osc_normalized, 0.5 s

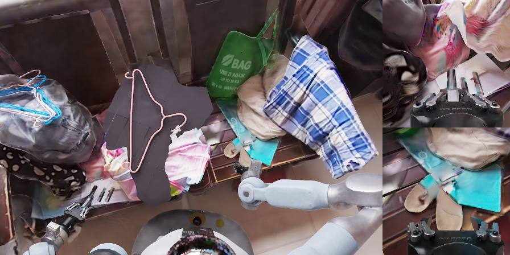R 386 -204 34, 48 -7 -87, -14 -99 0, 74. L 192 455 37, 75 -26 -61, -33 -94 0, 18. Camera 132 20 1319, 30 2 -95, 7 -100 0

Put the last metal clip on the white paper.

[0.000, 0.000, 0.000, 0.000, 0.000, 0.000, -0.45, 0.010, -0.007, -0.058, 0.000, 0.000, 0.000, 0.92]
